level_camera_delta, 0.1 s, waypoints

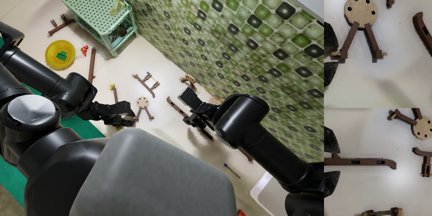R 120 759 90, -19 97 18, 66 0 75, 29. L -139 834 77, 50 87 -3, 9 -9 -99, 23. Camera 851, 0 99 15, 100 0 0

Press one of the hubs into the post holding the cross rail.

R501500500499501500501 L500500500500500500477
